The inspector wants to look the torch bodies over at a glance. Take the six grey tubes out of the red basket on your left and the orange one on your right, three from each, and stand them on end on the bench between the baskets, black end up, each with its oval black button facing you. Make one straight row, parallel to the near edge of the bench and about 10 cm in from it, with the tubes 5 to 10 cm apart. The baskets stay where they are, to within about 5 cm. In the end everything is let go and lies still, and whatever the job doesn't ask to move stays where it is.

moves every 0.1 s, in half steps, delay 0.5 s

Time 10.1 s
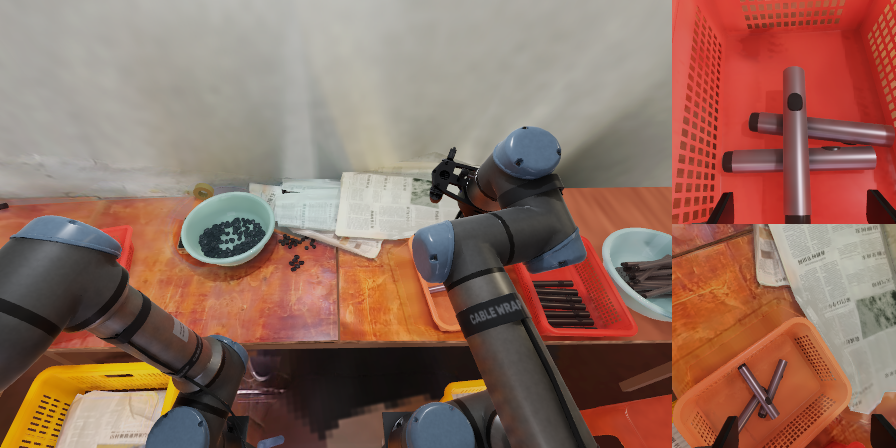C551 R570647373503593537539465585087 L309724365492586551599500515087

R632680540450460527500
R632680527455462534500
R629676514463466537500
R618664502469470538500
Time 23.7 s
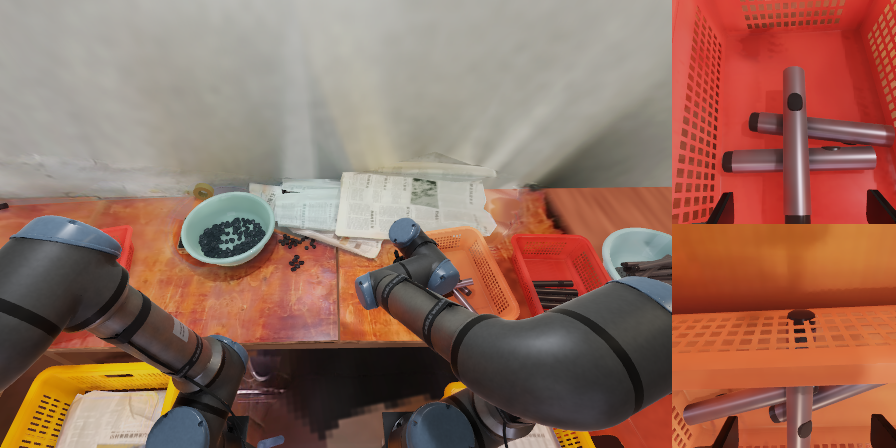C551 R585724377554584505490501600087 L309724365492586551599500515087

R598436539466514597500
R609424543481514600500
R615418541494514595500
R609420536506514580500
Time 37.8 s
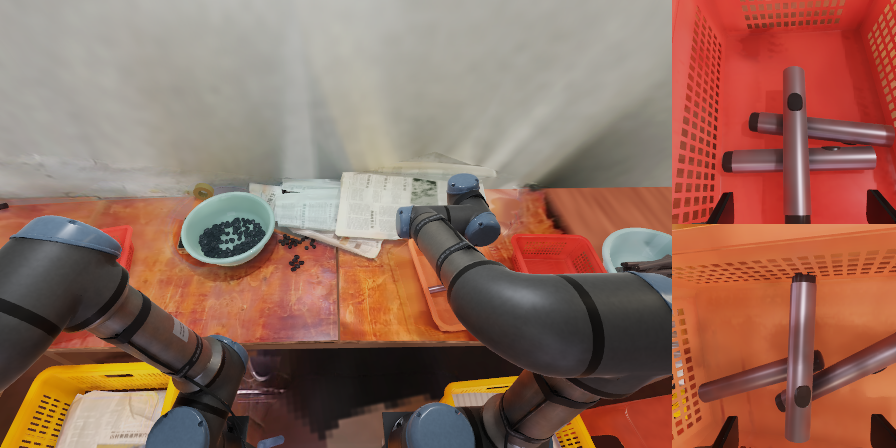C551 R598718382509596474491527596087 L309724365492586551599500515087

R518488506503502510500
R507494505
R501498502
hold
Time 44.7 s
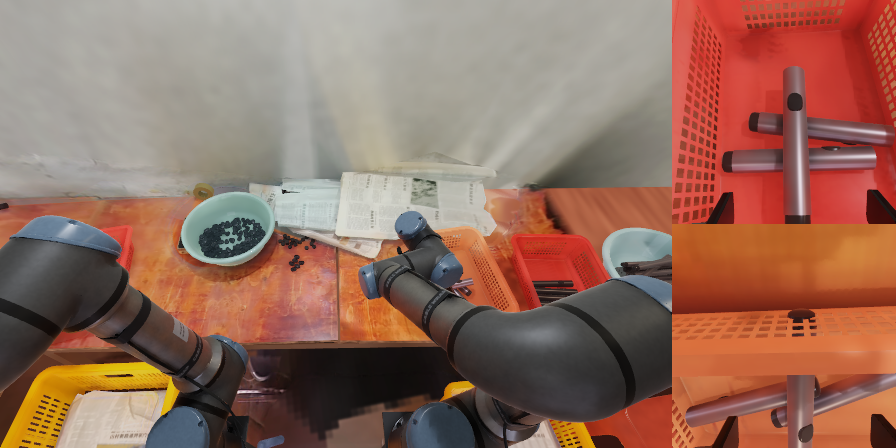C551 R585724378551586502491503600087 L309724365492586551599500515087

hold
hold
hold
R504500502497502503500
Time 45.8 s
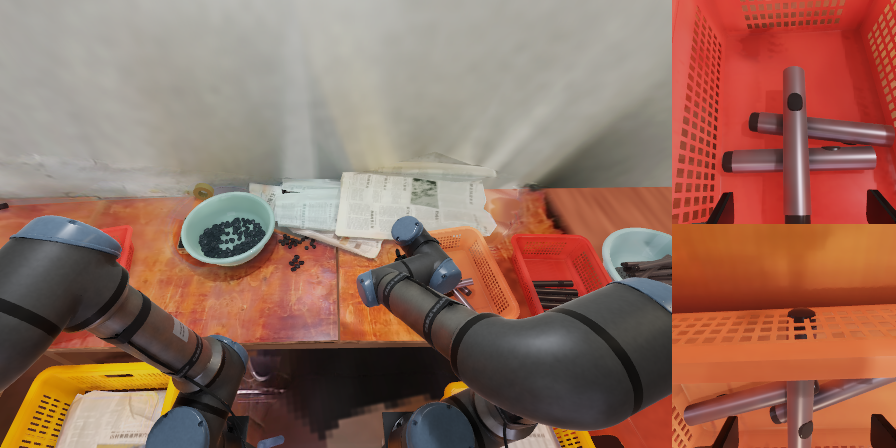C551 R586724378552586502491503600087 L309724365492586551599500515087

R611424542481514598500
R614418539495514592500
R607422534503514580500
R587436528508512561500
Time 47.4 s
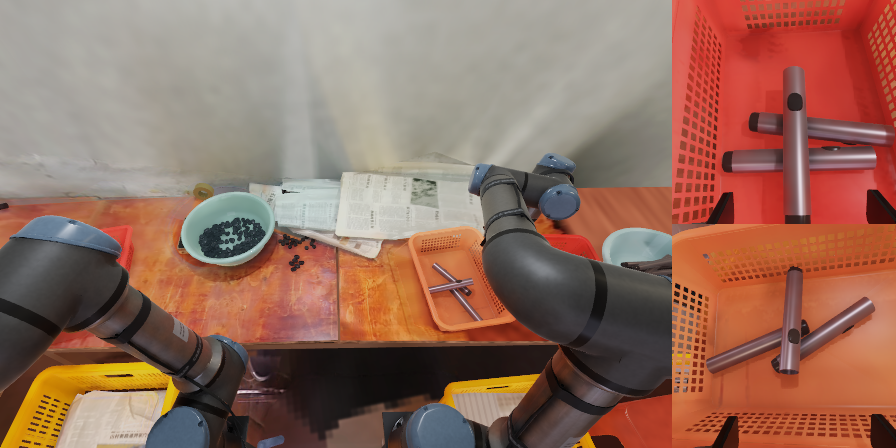C551 R612707387473594477488521597087 L309724365492586551599500515087

R474520493495496484500
R447538486492492468500
R423556475491490448500
R404570467496488428500
R393576460505486414500
R394574458518486405500
R400564460533486404500
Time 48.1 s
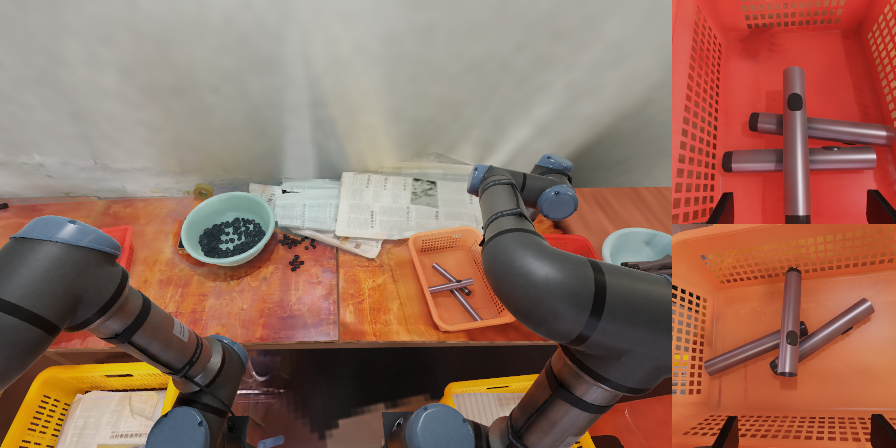C551 R610709387476594475488522597087 L309724365492586551599500515087

R414550464547486408500
R429534473554486420500
R445520480554488436500
R460510486545490454500
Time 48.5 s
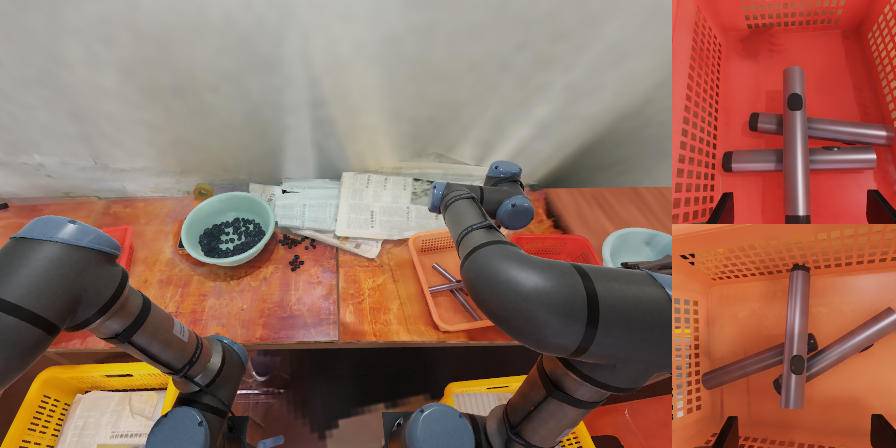C551 R598718383507596473491528596087 L309724365492586551599500515087

R477502490531492472500
R488500494520494484500
R495498497511496491500
R499498498506498495500
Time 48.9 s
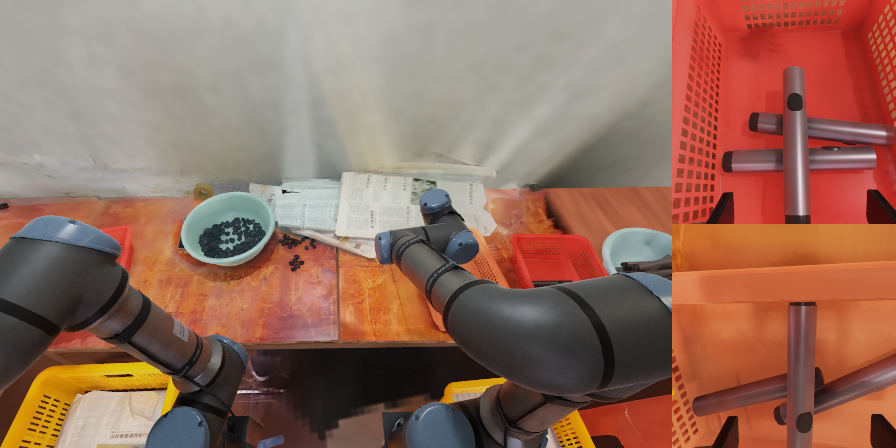C551 R588724379543590491493513599087 L309724365492586551599500515087

hold
hold
hold
hold
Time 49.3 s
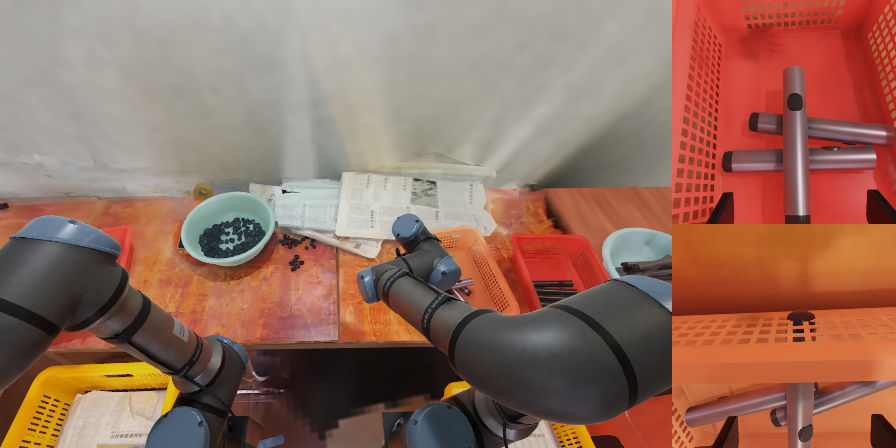C551 R585724378553585503491502600087 L309724365492586551599500515087

hold
hold
hold
R501500502495502504500
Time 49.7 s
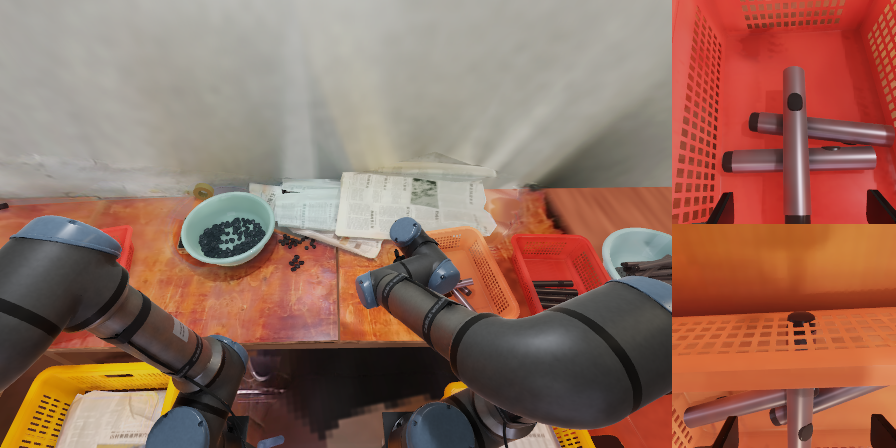C551 R585724377554584505490500600087 L309724365492586551599500515087

R510500502486504511500
R521496506472506523500
R534492514460510540500
R549482519451512557500
R565468527450512574500
R583452533455512588500
R598436539467514596500
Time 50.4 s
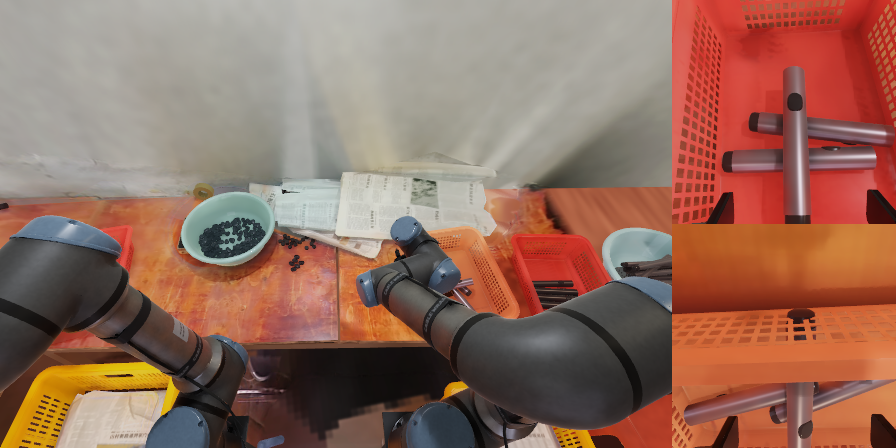C551 R585724378553585504491502600087 L309724365492586551599500515087

R611424542481514598500
R614418539495514592500
R607422534505514579500
R588436526509512559500
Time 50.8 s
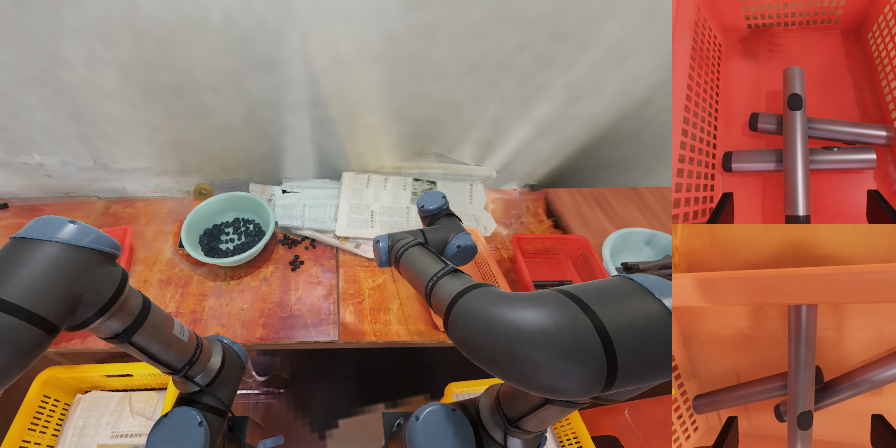C551 R592722380530594481493522597087 L309724365492586551599500515087

R561456518509508539500
R536474509506504523500
R518488506504502512500
R508494504
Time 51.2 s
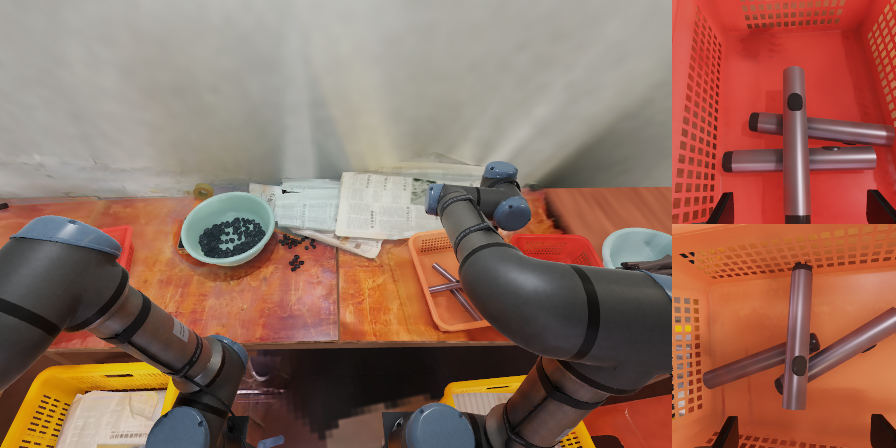C551 R603714384495596472489527596087 L309724365492586551599500515087

hold
hold
hold
hold
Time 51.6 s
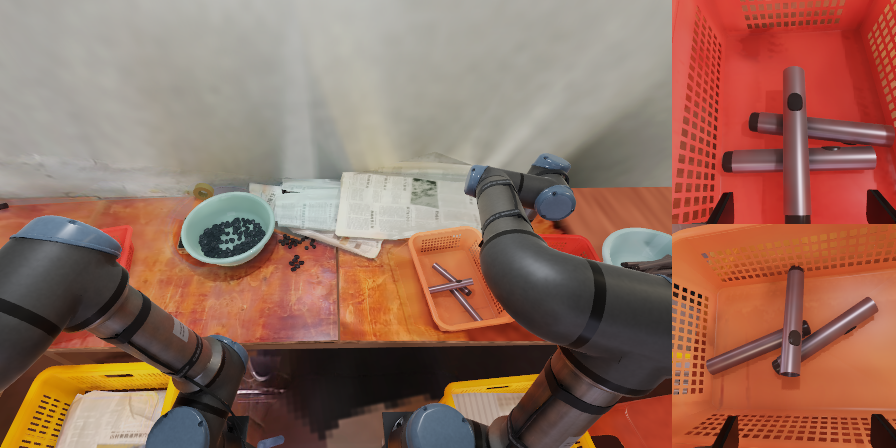C551 R612708386475594476488522597087 L309724365492586551599500515087

hold
hold
R492506499496500495500
R474520493495498484500
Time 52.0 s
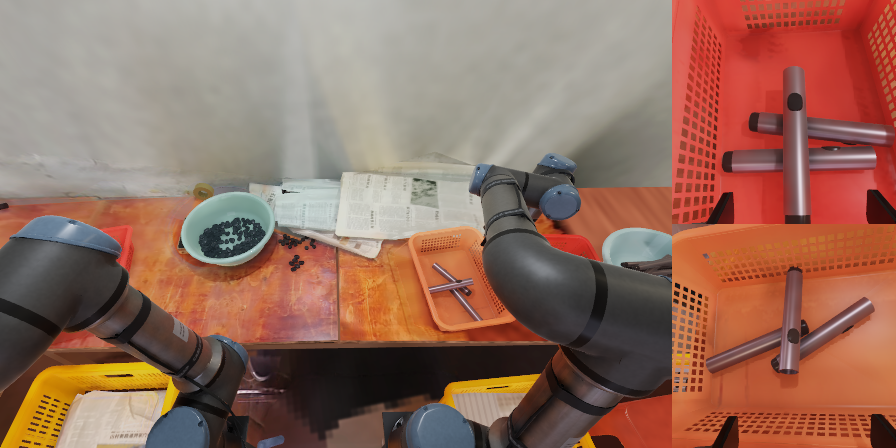C551 R612707387473594477488520597087 L309724365492586551599500515087

R447540486492494468500
R421558476491490448500
R401570467496486428500
R393576460505486414500
R394574458518486405500
R403564460533486404500
R414550464547486408500
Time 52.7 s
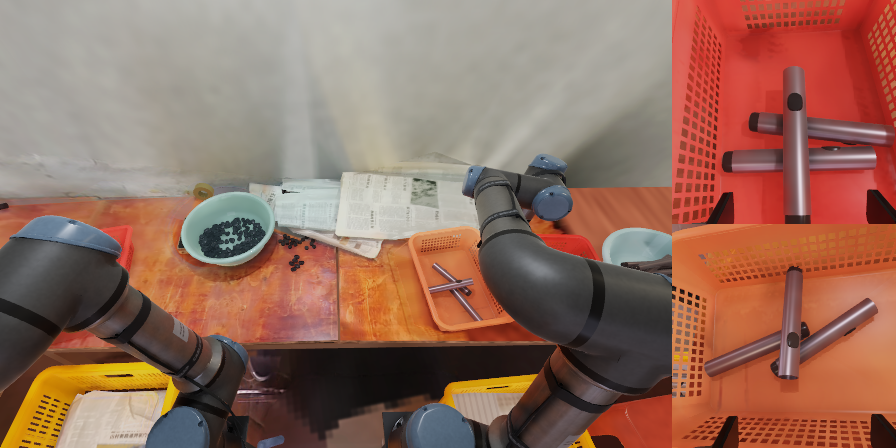C551 R608710386481595474489524596087 L309724365492586551599500515087

R429534473554486420500
R444520478554488436500
R460510486545490454500
R477502490531492472500
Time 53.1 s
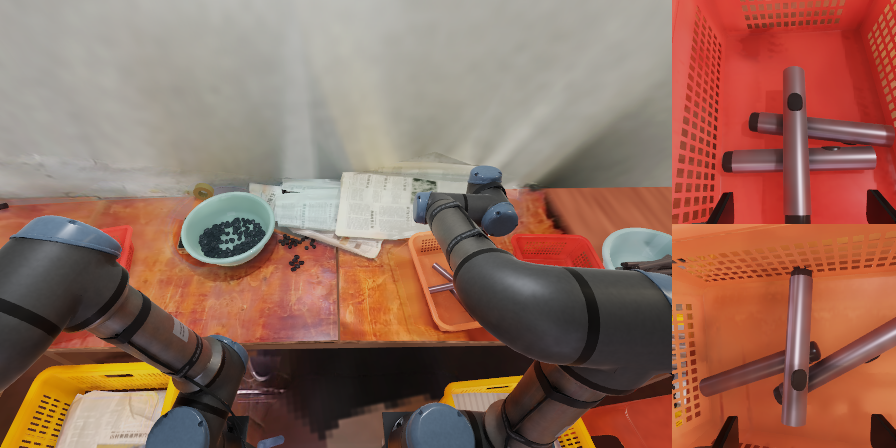C551 R595720381517596476492526596087 L309724365492586551599500515087

R488500494520496484500
R496498498511498491500
R499498498505498496500
hold
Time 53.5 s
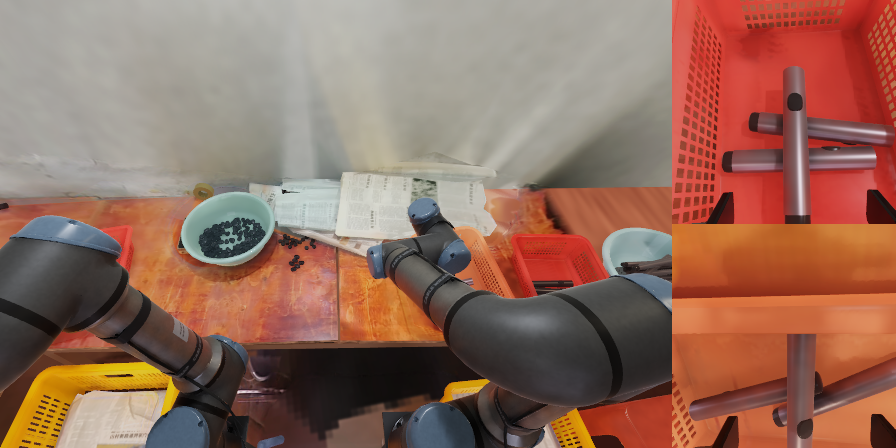C551 R586724378548588497492508599087 L309724365492586551599500515087

hold
hold
hold
hold
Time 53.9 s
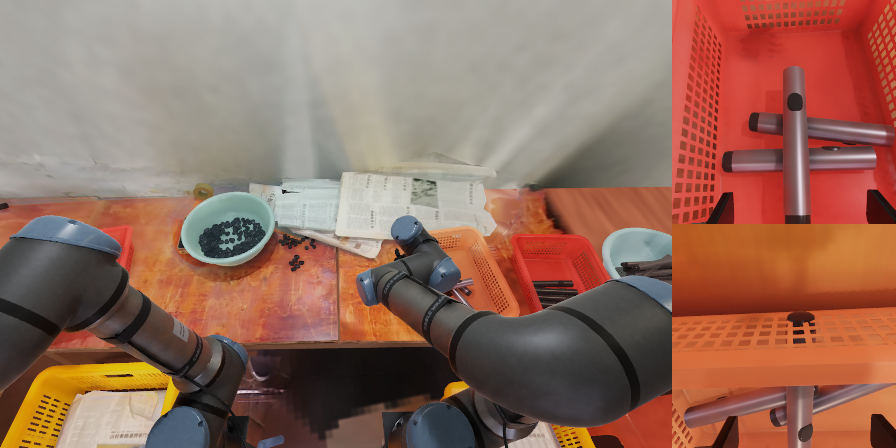C551 R585724377553585504491501600087 L309724365492586551599500515087

hold
R504500502497502503500
R511500504488504510500
R519498508475508523500
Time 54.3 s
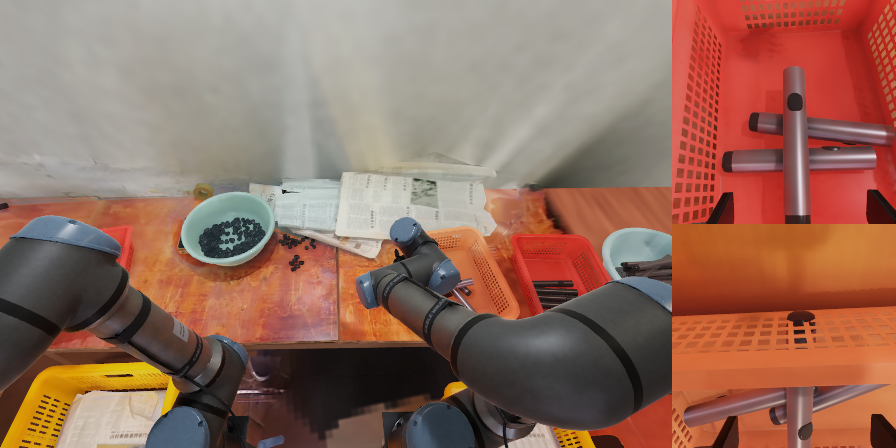C551 R585724377554584505490500599087 L309724365492586551599500515087

R533492512460510540500
R549482519451512557500
R565468527450512574500
R583452533455514588500
R598436539467514596500
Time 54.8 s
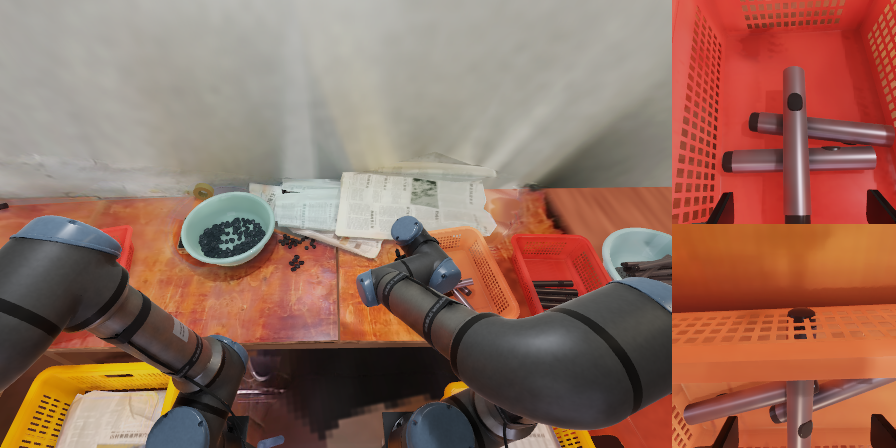C551 R586724378552585502491503600087 L309724365492586551599500515087

R610424540481514598500
R614418539495514592500
R607422534505514579500
R587436528508512561500
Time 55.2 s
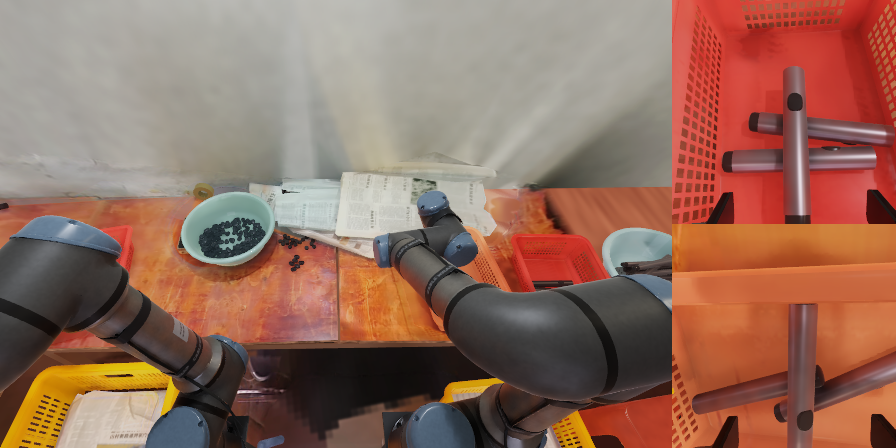C551 R592722380530594482493522597087 L309724365492586551599500515087

R559456519507508538500
R536474512505506522500
R518488506503504510500
R508494504502502506500
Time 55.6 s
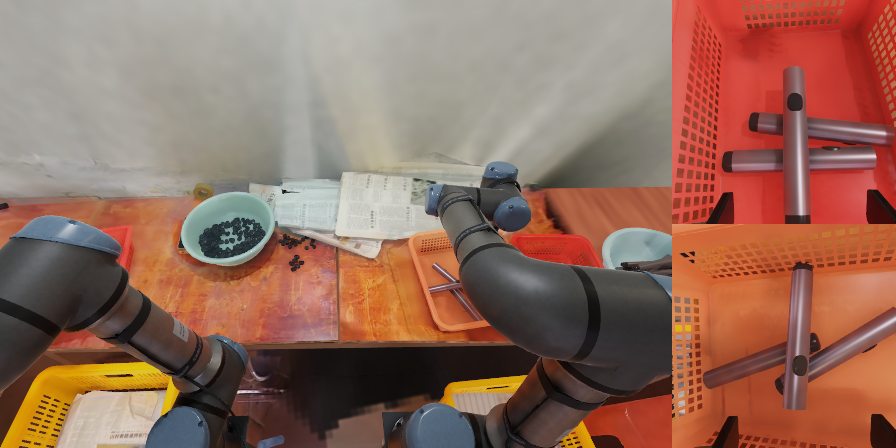C551 R605713384490596473489526596087 L309724365492586551599500515087

hold
hold
hold
hold
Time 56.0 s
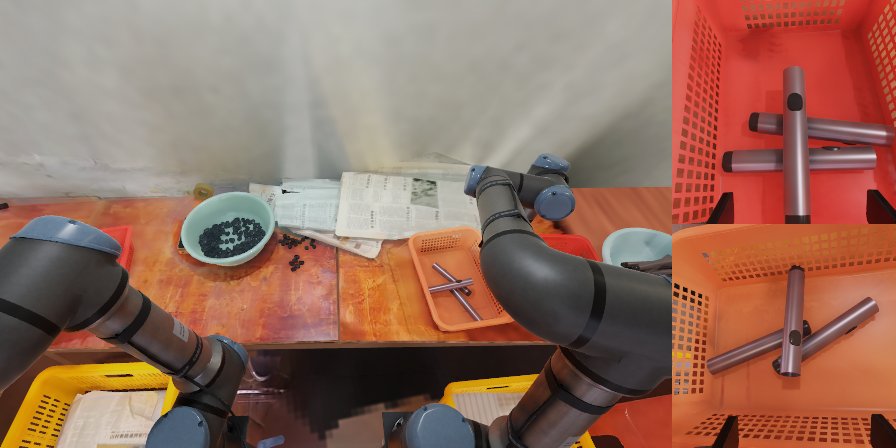C551 R612708386475594476488522597087 L309724365492586551599500515087

hold
hold
hold
R493506498499498496500
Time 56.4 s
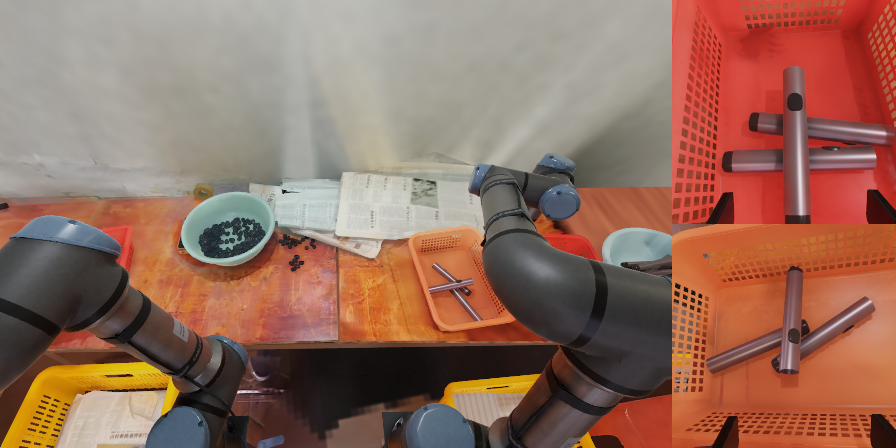C551 R612707387473594477488521597087 L309724365492586551599500515087

R474520493495496484500
R447540486492492468500
R421558476491490448500
R402570468496488428500
R393576463505486414500
R395572459518486405500
R402562461533486404500
